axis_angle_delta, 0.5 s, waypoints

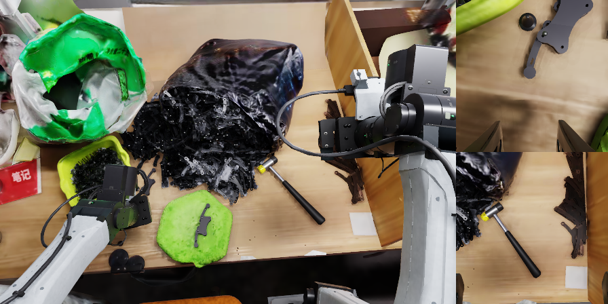R 278 -272 305, 46 -1 -89, -2 -100 0, 98. L 261 198 47, 33 8 -94, 16 -99 -3, 40. Camera 15 -33 774, 48 -3 -88, -8 -100 -2

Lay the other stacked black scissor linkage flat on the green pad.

right rotation: -0.16 -0.94 0.31 0.1
left position: 3.9 0.5 -3.2; rotation: -0.22 0.06 -0.97 6.7; gripper: 4.0
